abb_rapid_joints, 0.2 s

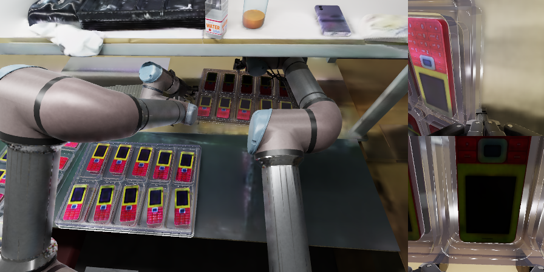R joints 93 -17 27 -119 -93 8, 969 -136 5, 34 -3 -94, 9 100 0, 88. L joints 72 -44 90 -170 -105 -23, 783 123 19, 43 -41 -80, 8 90 -42, 0. Camera 65 -3 754, 56 7 -83, 7 -100 -4
T_ROB_R: MoveAbsJ [92.9,-16.6,26.5,-119.2,-92.7,8.3], vmax, fine, tool0;
T_ROB_R: g_MoveTo 87.6;
T_ROB_L: MoveAbsJ [72.2,-43.7,90.1,-169.5,-105.2,-22.6], vmax, fine, tool0;
T_ROB_L: g_MoveTo 0.0;

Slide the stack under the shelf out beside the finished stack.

T_ROB_R: MoveAbsJ [91.3,-21.4,35.8,-122.9,-91.6,6.0], vmax, fine, tool0;
T_ROB_L: MoveAbsJ [69.0,-45.4,93.5,-172.0,-102.9,-26.2], vmax, fine, tool0;
T_ROB_L: g_MoveTo 0.5;
